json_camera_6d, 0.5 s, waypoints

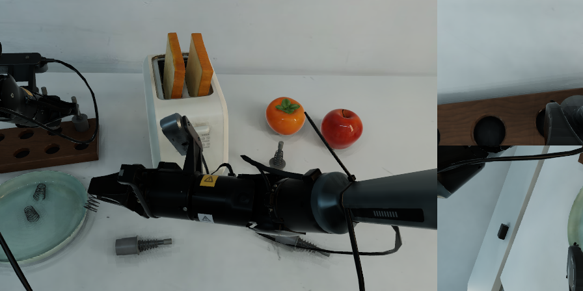R -149 55 472, -96 -5 27, 23 41 89, 14. L -323 -59 697, -8 3 100, 100 -4 8, 25. Camera 507, 2 -73 -68
{"right": {"position": [-0.149, 0.055, 0.472], "rotation": [0.150, -0.913, 0.380, 0.227, 0.406, 0.885], "gripper": 0.014}, "left": {"position": [-0.323, -0.059, 0.697], "rotation": [-0.043, -0.999, 0.028, 0.996, -0.041, 0.083], "gripper": 0.025}}

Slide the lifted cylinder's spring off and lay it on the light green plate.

{"right": {"position": [-0.149, 0.054, 0.471], "rotation": [0.150, -0.913, 0.380, 0.227, 0.406, 0.885], "gripper": 0.010}, "left": {"position": [-0.329, -0.050, 0.710], "rotation": [-0.053, -0.998, 0.029, 0.995, -0.051, 0.087], "gripper": 0.000}}
